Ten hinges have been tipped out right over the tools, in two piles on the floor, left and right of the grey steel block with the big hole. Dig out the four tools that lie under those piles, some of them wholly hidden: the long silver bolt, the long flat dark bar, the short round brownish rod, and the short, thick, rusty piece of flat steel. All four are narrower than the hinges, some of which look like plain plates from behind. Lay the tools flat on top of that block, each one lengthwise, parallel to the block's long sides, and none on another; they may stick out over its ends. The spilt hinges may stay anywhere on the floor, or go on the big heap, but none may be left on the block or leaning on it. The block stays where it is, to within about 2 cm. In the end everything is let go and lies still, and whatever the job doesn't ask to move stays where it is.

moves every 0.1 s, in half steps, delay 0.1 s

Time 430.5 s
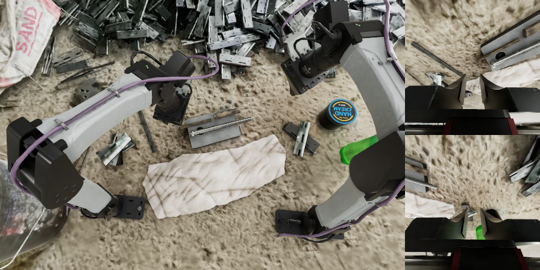C574 R567651329484596523582500557031 L467662308502599513597502475034

L351496523518386497500
L374524526513412501500
L403548527510436502500
L455552517505470502500
L490546507502494499500
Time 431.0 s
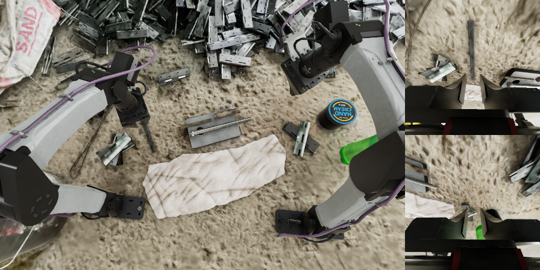C574 R567651329484596523582500557031 L441667311492599515593502537034

L503528507
L502516504
L501506502
L499504498
L500504496
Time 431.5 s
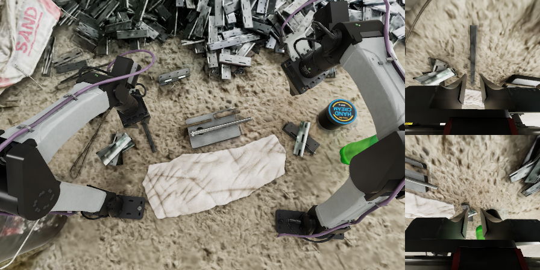C574 R567651329484596523582500557031 L441671312492598516592501539034

L499504494
L499504494
hold
hold
hold
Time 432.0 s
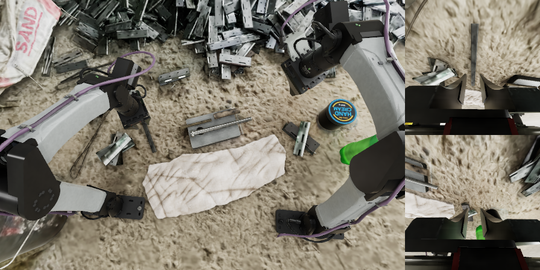C574 R567651329484596523582500557031 L440672311492598515592502539034

hold
L504522514502504499500
L507548525506506498500
L504558515502502499500
L500556500498498501500
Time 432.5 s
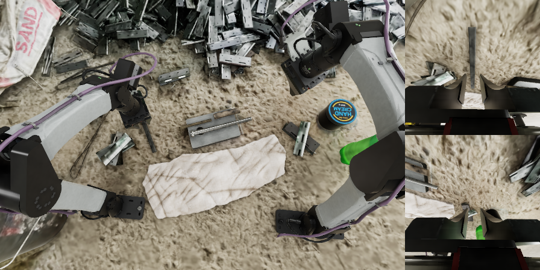C574 R567651329484596523582500557031 L441677312492598516593502537034

L501530502
L502514506
L503506507
L502506504
L501506502
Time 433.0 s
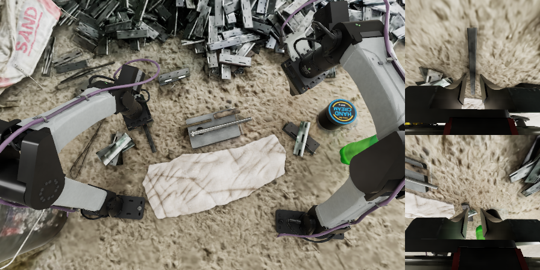C574 R567651329484596523582500557031 L441680312492598516593501537034

L500506500
L500504500
hold
hold
hold
L502504499499496498466
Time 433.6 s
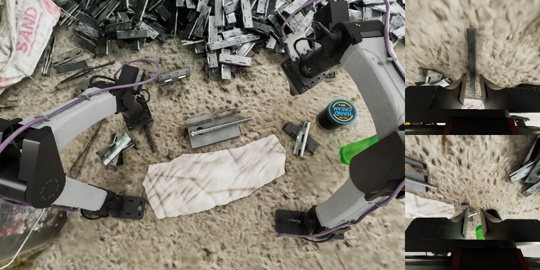C574 R567651329484596523582500557031 L440681312492598516593502537034

L504506500499494498466
L501500491496496500484
L494494481492496501486
L493456475489506500486
L493418468487516501486
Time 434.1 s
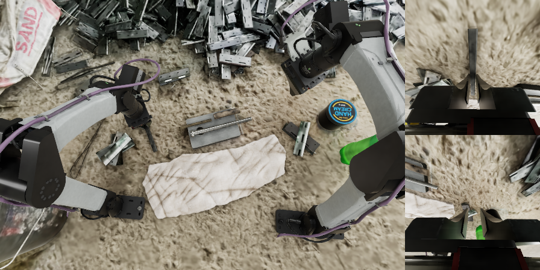C574 R567651329484596523582500557031 L441681313493598516593501538014

L518372466488548498490
L544334475498578494490
L594354475503606492490
L625396461499622494490
L639446444492630497490
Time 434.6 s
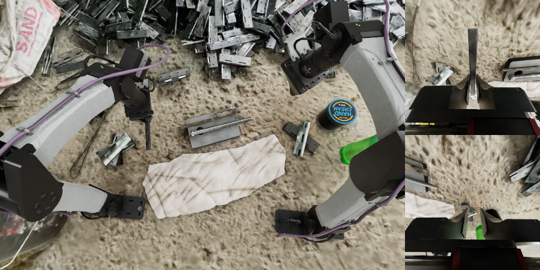C574 R567651329484596523582500557031 L454660311500598519600501493014

L639474442491630499490
L636488448491630499490
L639488449493630499490
L650486455496624495490
L659488455498618494490
